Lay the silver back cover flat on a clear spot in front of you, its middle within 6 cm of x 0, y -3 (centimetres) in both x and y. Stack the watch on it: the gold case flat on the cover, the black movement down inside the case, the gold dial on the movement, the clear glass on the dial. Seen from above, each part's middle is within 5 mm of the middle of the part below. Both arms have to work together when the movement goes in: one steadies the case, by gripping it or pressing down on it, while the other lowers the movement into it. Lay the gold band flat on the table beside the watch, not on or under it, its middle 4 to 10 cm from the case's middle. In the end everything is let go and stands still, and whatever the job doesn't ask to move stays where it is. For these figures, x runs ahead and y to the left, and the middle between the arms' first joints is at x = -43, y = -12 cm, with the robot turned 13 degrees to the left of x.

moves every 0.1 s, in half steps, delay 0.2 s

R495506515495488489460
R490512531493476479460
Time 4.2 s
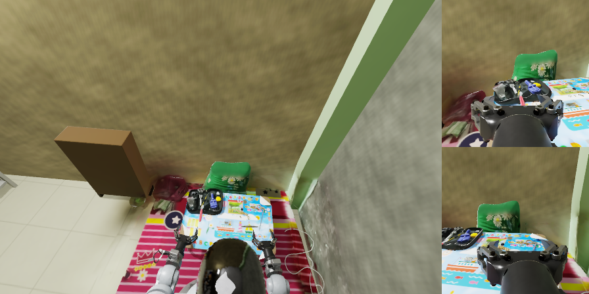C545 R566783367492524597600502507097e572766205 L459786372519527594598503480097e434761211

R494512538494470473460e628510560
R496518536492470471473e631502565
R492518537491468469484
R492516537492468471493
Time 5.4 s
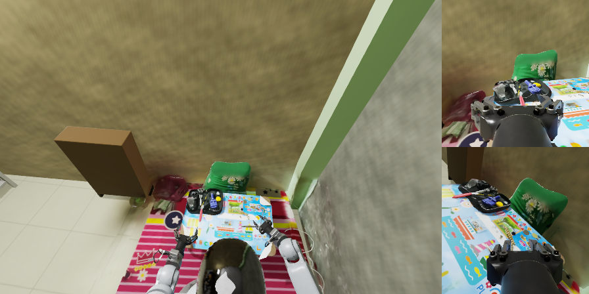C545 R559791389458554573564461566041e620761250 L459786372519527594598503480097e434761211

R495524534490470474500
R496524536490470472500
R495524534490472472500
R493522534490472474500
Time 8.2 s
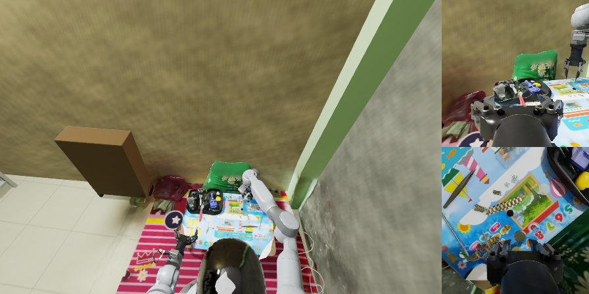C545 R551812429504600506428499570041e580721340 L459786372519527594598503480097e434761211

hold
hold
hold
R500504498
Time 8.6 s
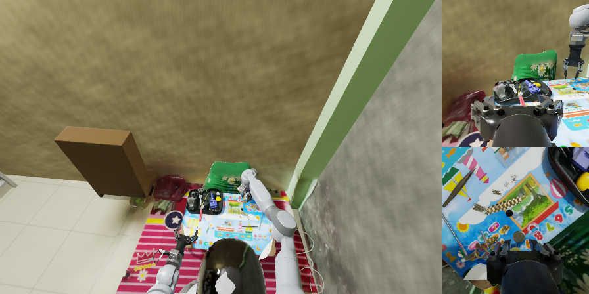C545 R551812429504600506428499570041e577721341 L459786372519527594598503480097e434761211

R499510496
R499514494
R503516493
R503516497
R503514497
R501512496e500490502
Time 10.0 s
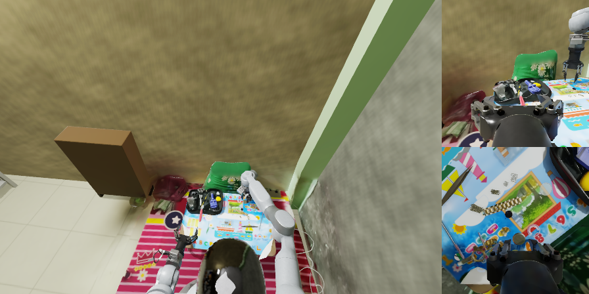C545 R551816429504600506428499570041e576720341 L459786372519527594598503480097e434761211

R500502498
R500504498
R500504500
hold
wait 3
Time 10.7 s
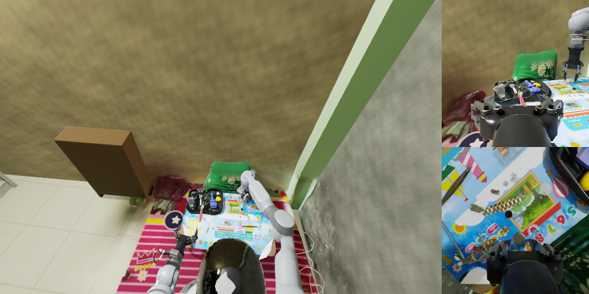C545 R551816429504600506428499570041e576720341 L459786372519527594598503480097e434761211

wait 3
R501504496
R501504494500500498500
R501504494500500498482
R501504496500500498482
R502504498500500500487
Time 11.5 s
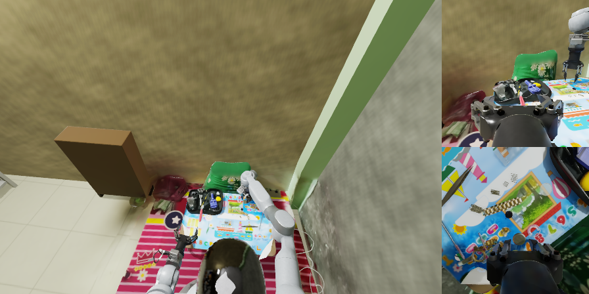C545 R551816428505600506428500570036e577720341 L459786372519527594598503480097e434761211

R502502498500500500493
R502502498500500500493
R502502500500500500493
R502494500
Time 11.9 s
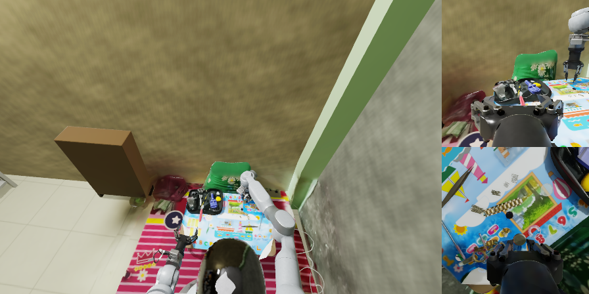C545 R550816428505600506428500570030e577720341 L459786372519527594598503480097e434761211

R502486500
R497470495
R490454492
R479464470e548472495
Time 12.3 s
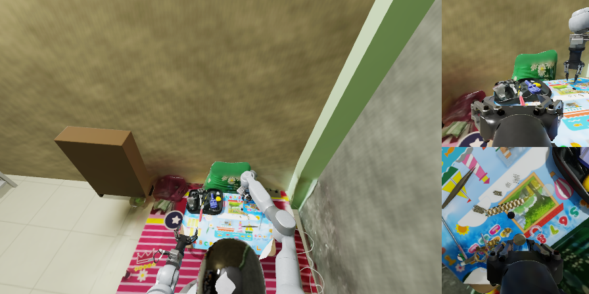C545 R551814427506600505428501570030e580719341 L459786372519527594598503480097e434761211

R470482447e557476489
R473494434
R469494433
R465494434
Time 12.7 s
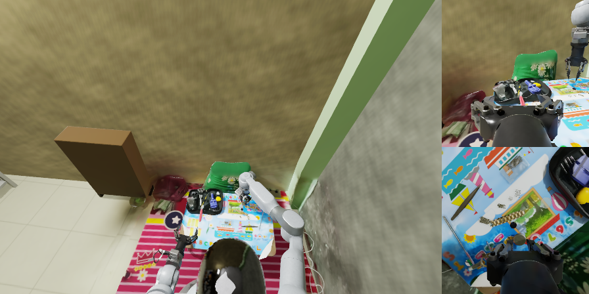C545 R546810418506600506429500570030e588716339 L459786372519527594598503480097e434761211

R464498432e531478493
R478498458e516470500
R485496462
R476496448
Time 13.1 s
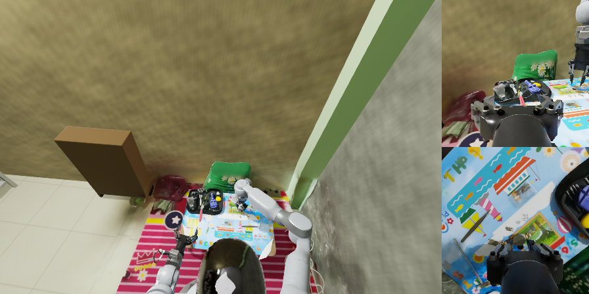C545 R539810406505600505428500570030e595714337 L459786372519527594598503480097e434761211

R465496434
R478498458e508472500
R481498459e505466503
R479494451
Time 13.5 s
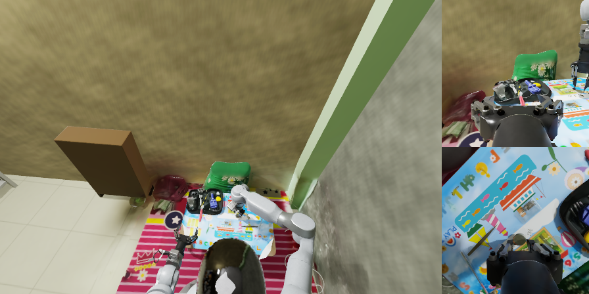C545 R534810396504600505428500570030e597712337 L459786372519527594598503480097e434761211

R464498432
R478498458
R480498457e499474504
R477498452e497468505
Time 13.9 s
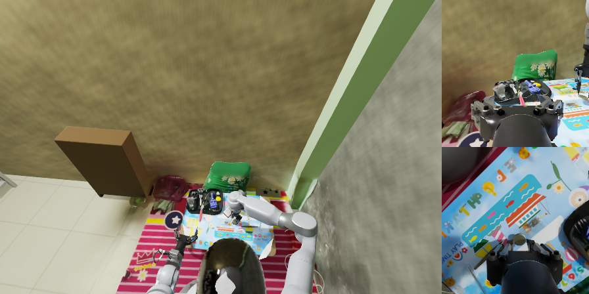C545 R529809386505600506428500569030e598708337 L459786372519527594598503480097e434761211

R477498450
R476500456
R485496477
R489506486e491480506
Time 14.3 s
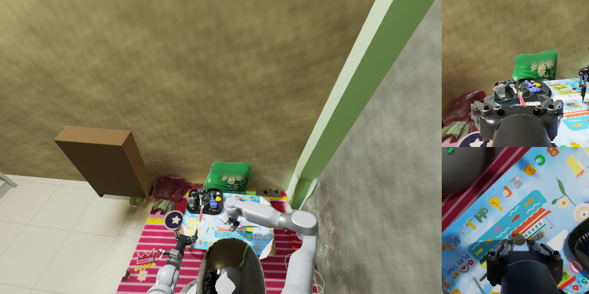C545 R525810377506600506429500570030e598705337 L459786372519527594598503480097e434761211

R492516490500498500490e487482507
R495518489
R495514489
R494510491500498500504
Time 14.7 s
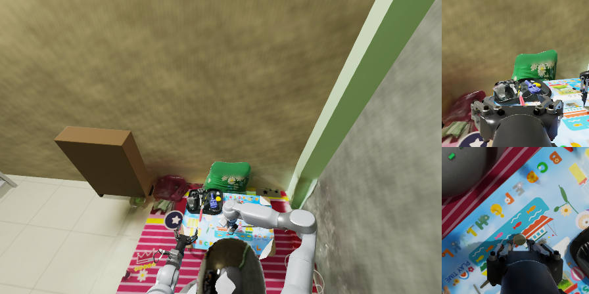C545 R524812375505600506428500569030e596703338 L459786372519527594598503480097e434761211

R495506495
R496506499500500500490
R498510500e493490504
R498514500e491490504
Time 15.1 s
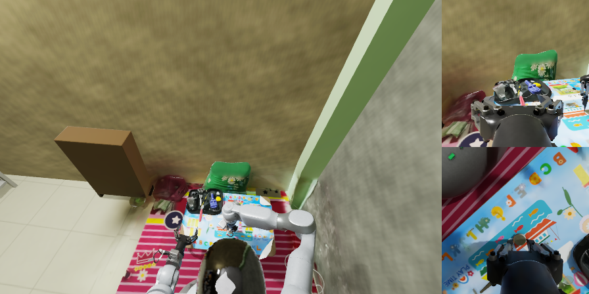C545 R523814374505600505428500569030e596704338 L459786372519527594598503480097e434761211

R501506504502498500504
hold
R500500502500500500490
hold
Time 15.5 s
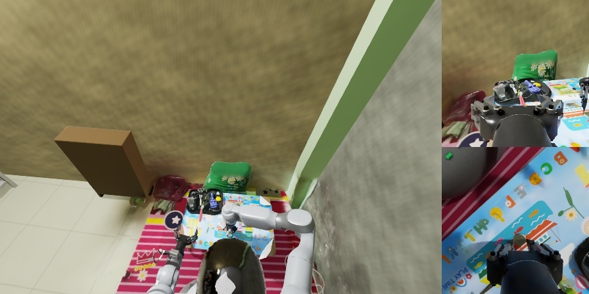C545 R523816374505600505428500569030e595703339 L459786372519527594598503480097e434761211

R500500502500500500514
R500500502500500500508
hold
hold
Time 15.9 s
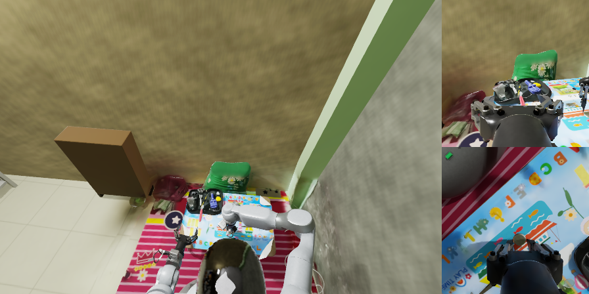C545 R523816374505600506428499569038e595703339 L459786372519527594598503480097e434761211

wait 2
R502492498
R502482498
R506466509
R510454518501500504500
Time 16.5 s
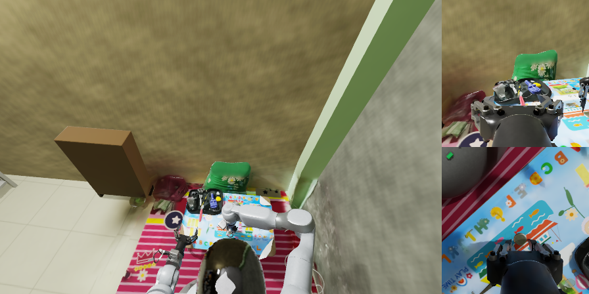C545 R524815373506600505428501569037e595702339 L459786372519527594598503480097e434761211

R527468537501500504479
R544486550498500502479
R554494558500502502486
R535494539
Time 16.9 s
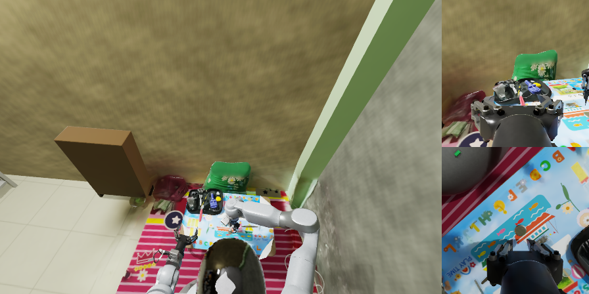C545 R529810379504600503426501568020e598699337 L459786372519527594598503480097e434761211

R533494538e509484496
R541496546500500502500e507484496
R556494559
R537496539
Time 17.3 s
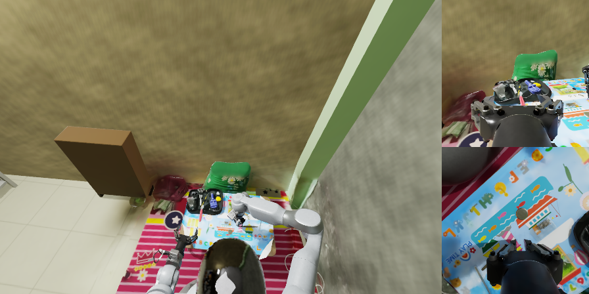C545 R537810386504600503427500568017e601698336 L459786372519527594598503480097e434761211

R533494540500502502500
R539494549
R554496560
R535498537
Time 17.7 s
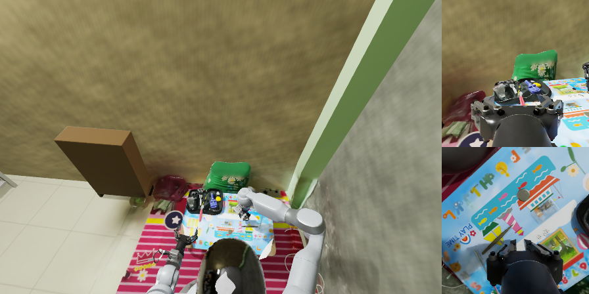C545 R545809395503600503427501568017e602697336 L459786372519527594598503480097e434761211

R535498535500502502500
R541498544
R552496558
R531496538
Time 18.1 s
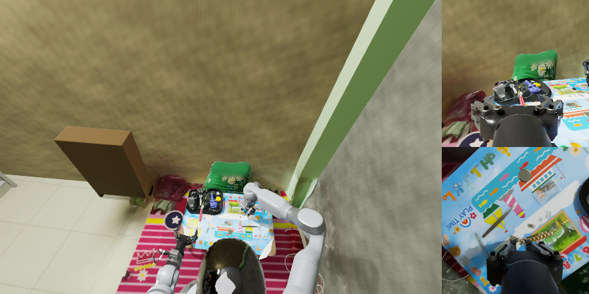C545 R554810402503600502427501568017e602698335 L459786372519527594598503480097e434761211

R529498537500502502500
R537498545
R547496553500502502500
R529496539
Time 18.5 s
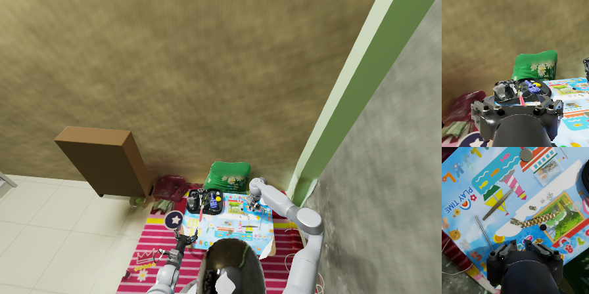C545 R563810410502600501427501568017e601700336 L459786372519527594598503480097e434761211

R521502530
R519506529501500504500
R519506529
R513502524
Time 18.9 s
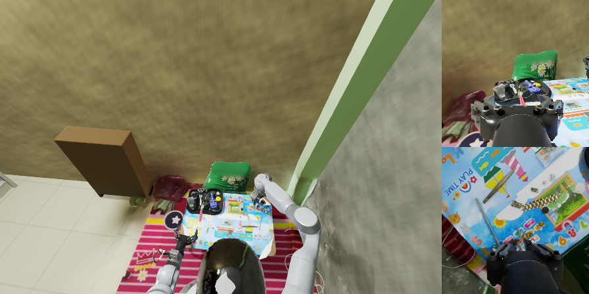C545 R569811416502600501427501568017e599702337 L459786372519527594598503480097e434761211

R506502519
R504502518
R503502516
R503500516
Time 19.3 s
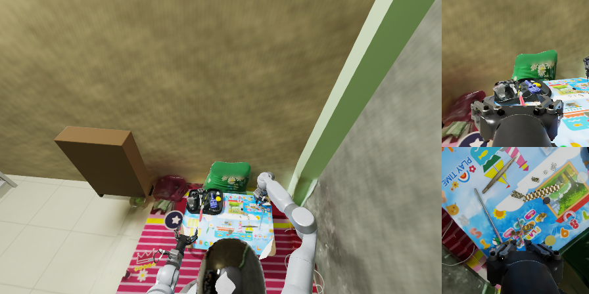C545 R573812419501600501427500569017e596704338 L459786372519527594598503480097e434761211

R503500514500500502500
R503500514
R500500510
R495498505
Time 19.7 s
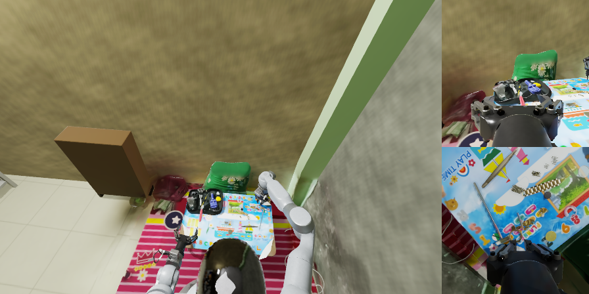C545 R575812422501600501427500568017e595705339 L459786372519527594598503480097e434761211

R493498504
R493498504
R492498502
R492498502
R494498501
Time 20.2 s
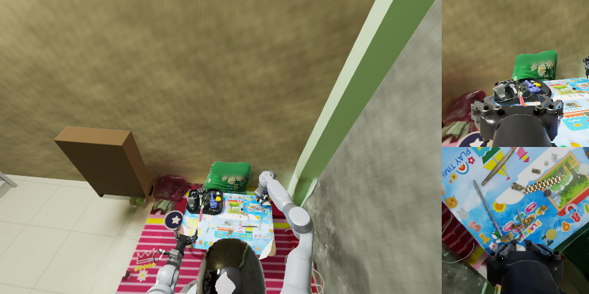C545 R575812422501600501427500569017e594705339 L459786372519527594598503480097e434761211

hold
hold
hold
hold
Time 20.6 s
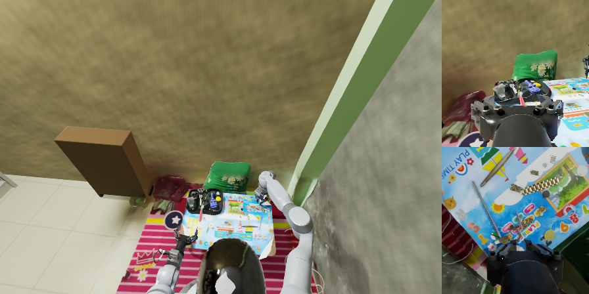C545 R574812422500600501427500569017e594705339 L459786372519527594598503480097e434761211

hold
R498502498
R493506495
R492510493
R494512491
R496514493
R499516494
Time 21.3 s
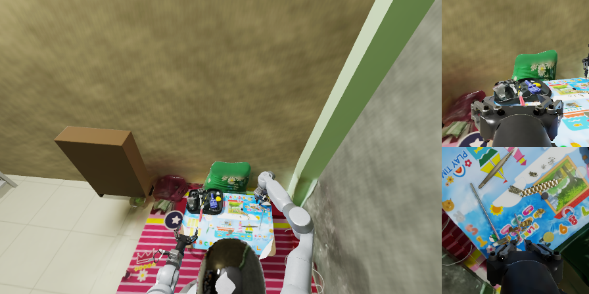C545 R573813421500600501427499569017e594706339 L459786372519527594598503480097e434761211

R501514496
R502512498
R502506500
R502504498
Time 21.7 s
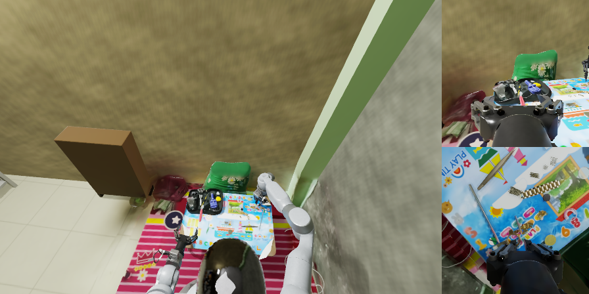C545 R573816421500600501427499569017e594707339 L459786372519527594598503480097e434761211

R500504498498498498483
R500502498498498498483
R500502500500500500491
hold
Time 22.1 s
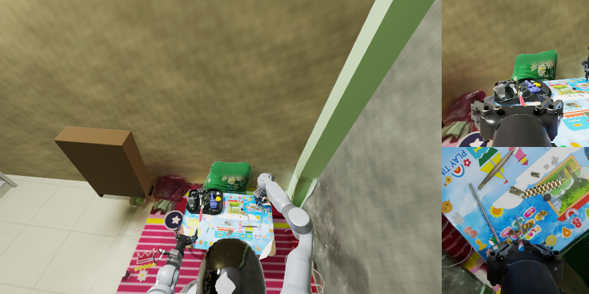C545 R573816421500600501427500568003e594707339 L459786372519527594598503480097e434761211

hold
hold
R502492498
R502484500500504500499
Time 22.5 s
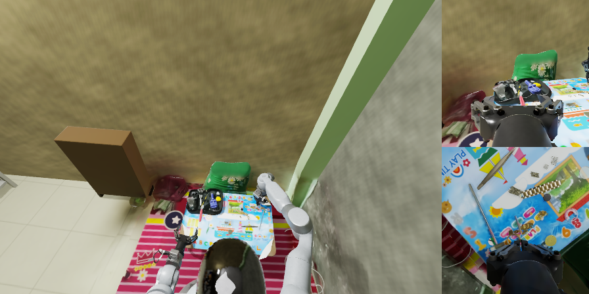C545 R572816421500600501427499568003e594707339 L459786372519527594598503480097e434761211

R495468497500508500499
R489456494500510500499
R465468479500508502499
R448486460500508502499
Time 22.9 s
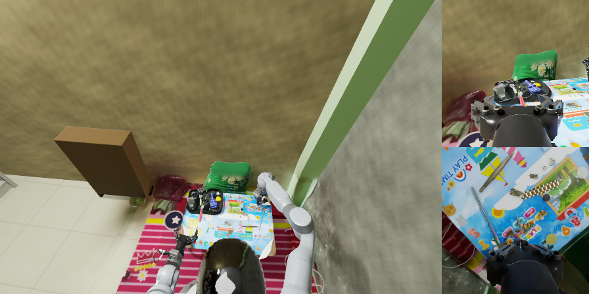C545 R572811419501600500430501572003e596704338 L459786372519527594598503480097e434761211

R444496451500506502499
R444496453500506502499
R442496453500506502499
R442496453500506502499
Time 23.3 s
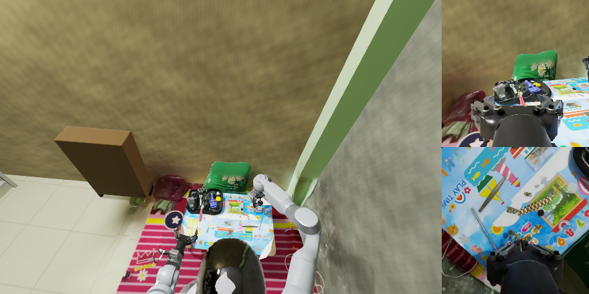C545 R563810411501600501436500577003e600701336 L459786372519527594598503480097e434761211

R441496454500506500499
R441496454500506500499
R441496454498506502499
R441494454500506502499
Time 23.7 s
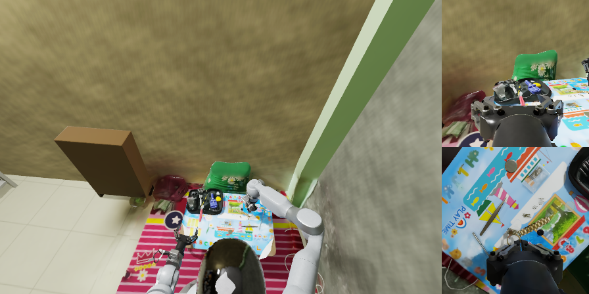C545 R552810402502600500440501580003e602700336 L459786372519527594598503480097e434761211

R441494454500506502499
R441496454500506502499
R441496456500506502499
R439498454500506502499
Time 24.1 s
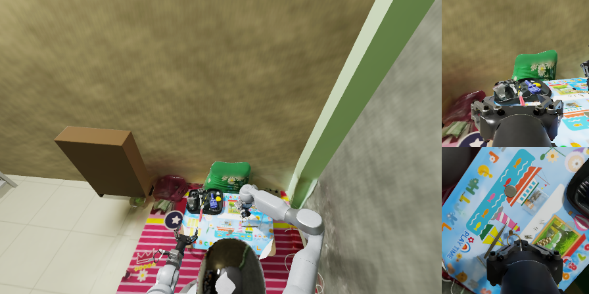C545 R542810393501600500446500584003e601699336 L459786372519527594598503480097e434761211

R443498457500506502499e483492508
R461498470e485490507
R473504479500500500499
R475510481500502500499
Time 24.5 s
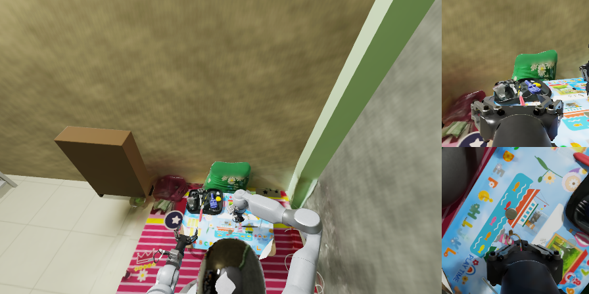C545 R532810384500600500449500586003e599699337 L459786372519527594598503480097e434761211

R473512479500502500499
R476510483
R480508486500502500499
R483506489
